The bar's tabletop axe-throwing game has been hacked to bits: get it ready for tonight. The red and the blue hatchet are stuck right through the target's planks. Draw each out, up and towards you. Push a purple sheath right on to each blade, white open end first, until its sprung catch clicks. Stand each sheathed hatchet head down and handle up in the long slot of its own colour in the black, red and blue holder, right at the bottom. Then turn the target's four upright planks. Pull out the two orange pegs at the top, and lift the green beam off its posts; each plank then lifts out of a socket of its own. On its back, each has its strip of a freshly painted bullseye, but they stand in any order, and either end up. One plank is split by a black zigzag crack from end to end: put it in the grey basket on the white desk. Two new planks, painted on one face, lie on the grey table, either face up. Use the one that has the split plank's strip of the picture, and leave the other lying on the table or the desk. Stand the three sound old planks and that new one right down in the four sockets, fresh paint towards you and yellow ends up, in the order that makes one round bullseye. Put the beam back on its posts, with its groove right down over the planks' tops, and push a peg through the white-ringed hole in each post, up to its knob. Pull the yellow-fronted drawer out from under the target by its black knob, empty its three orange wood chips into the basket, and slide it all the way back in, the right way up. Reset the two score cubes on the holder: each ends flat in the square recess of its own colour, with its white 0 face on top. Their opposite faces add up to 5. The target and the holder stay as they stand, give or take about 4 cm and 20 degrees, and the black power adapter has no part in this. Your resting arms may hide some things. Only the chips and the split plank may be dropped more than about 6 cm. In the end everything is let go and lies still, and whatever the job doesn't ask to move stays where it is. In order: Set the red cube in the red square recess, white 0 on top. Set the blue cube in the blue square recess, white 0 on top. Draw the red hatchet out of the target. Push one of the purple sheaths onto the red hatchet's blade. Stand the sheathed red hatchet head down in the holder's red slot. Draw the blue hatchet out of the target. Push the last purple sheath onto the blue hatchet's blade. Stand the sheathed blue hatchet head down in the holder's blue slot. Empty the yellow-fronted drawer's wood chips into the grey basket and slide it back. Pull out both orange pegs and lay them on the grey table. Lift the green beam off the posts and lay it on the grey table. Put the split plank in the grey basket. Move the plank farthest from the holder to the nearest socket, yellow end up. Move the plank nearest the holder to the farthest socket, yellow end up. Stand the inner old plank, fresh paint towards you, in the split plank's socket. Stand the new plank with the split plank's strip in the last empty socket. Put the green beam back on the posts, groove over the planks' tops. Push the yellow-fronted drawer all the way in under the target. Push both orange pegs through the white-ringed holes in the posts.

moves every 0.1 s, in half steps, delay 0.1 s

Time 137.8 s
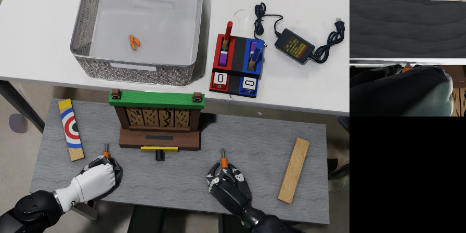C570 R539739309505550587400501506021e609704234 L464738312505549587600501494022e403681235

R503482459 L491476461
R511478460495506509500 L495462470495494495500e479488460
R527478475492514515500 L501452490488488487500e487492473
R535478490491516523500 L524428517477482475506
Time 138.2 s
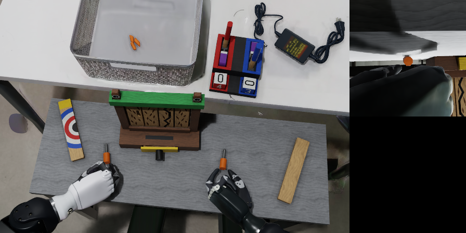C570 R539734303505552586400495508021e611705229 L465732307504552585600496497022e401679233

R536482496489516525500 L546414533466480468506
R545482503487518530500e504512447 L556410532459486473506
R547478505488520534500e499516440 L565408523457494475505
R560482497485526544500 L565416502455500481506
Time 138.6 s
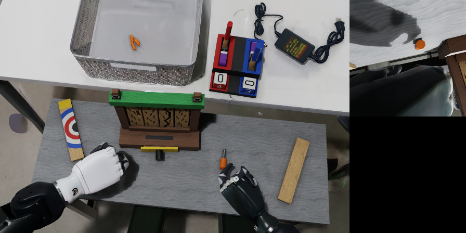C570 R548728305504558582406475522021e613705223 L475718309509577563596477515027e401676239

R568482494484526552500 L563424489454504487505e498440589
R587472500486528554500 L563424474453508491506e499426593
R595470499488528554500e499506426 L559420469453510495505
R594472495488528556500e489512421 L562414459453510493506
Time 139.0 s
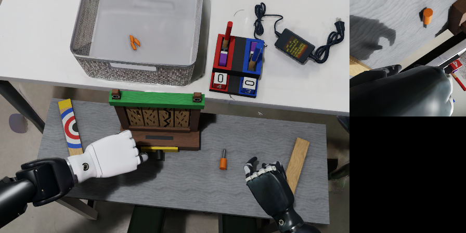C570 R564720307494564577428444541021e615706213 L487704303518594528594475522031e402667254

R585488484485528560500 L564412448451510494505
R575494485485526558500 L567404450447502492506e529442577
R582486494486528556500e478512452 L569398456445496492505e537444578
R582480496490526555500e467518456 L569404484449482494507
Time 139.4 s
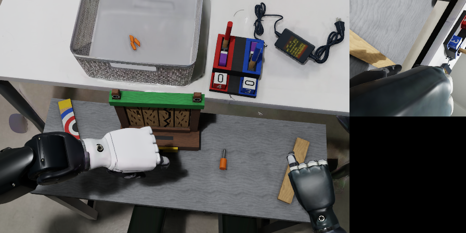C570 R582716307481565573467426558021e613707202 L500686291525596486593480531035e408658268

R575486491491526559500 L569412508451470496506
R563492485494522551500 L555440538464460498506
R560486483500520538500e466514468 L539464558478456503500
R540488483503512524500e463518474 L520484548488466503500
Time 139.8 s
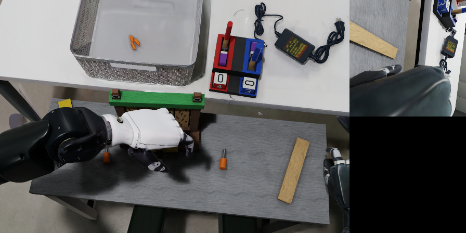C570 R597711305471558576504421561021e609709196 L510675297534588467580491560040e415648279

R518500484500508516500 L508492537498478504500
R501508490497502510500 L487498546504480514500
R500504496 L490500550503478512500
Re478512501 L490502552505476511500e532388516
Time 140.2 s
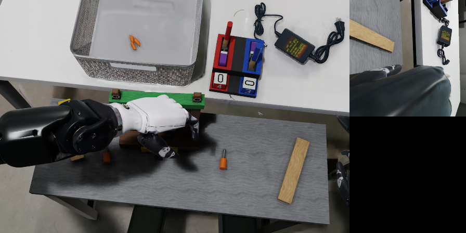C570 R600711303469555577511421561021e605711193 L513675303538587469570495571040e418627284

Re474514501 L486504552505476511500e538400514
R494506499 L481504559508474513500
R494508499 L479506563510472513500
L477510557510474513500
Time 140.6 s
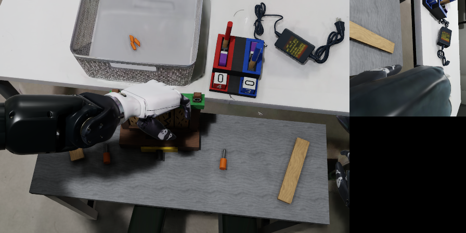C570 R599711303468555577511421561021e603712193 L509677315538590479554497584040e425611287

L472512554510476515500
L470512552510478515500e549448506
Re484508502 L470512550510480515500
Re484508502 L469514546510482515500
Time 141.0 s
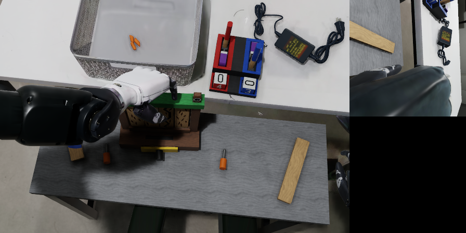C570 R600711303469555577511422561021e602712193 L504680325532594491540495591040e433603288

L467518542510482515500e545474509
L473518529507486511500e541478507
L486514516505494507500
L495506507
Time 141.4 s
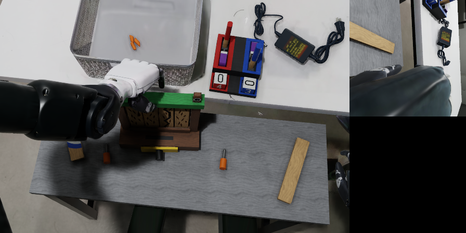C570 R599711303468555577512422561021e601713194 L499683331526597498532493594040e439600290

L496502502
hold
hold
hold
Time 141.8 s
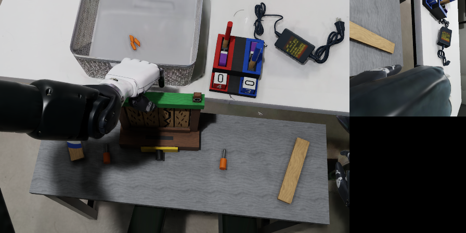C570 R599711303468555577512422561021e600713194 L499684331525597499532493595040e440600290

L496510500
L498516500
L498518498
L498520496e531494506
L496520498e537488506
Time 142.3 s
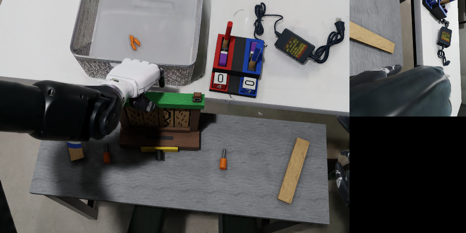C570 R599711303468555577512422561021e600713194 L498687331527596499531493595040e442600291

L498518500
L503510506
L500508502
Le516494502
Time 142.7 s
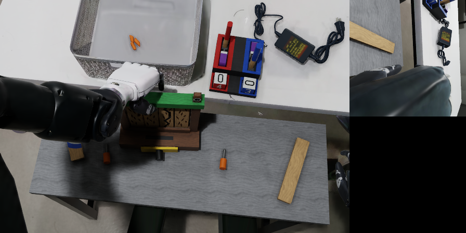C570 R599711303468555577512422561021e600713194 L499688332525597499532493595040e446600292

Le520490502
hold
L502496502502500500460
L502498500502498500460
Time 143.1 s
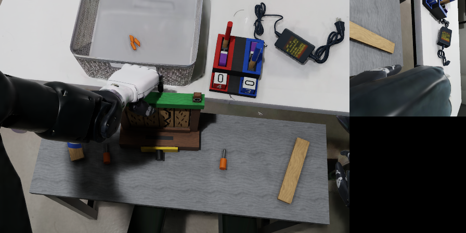C570 R599711303468555577512422561021e600713194 L498690332525597498532493595026e448599292

L500500500500498500481
L498500500500500500481
L500500500500500500481
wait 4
L500482500
L498466500
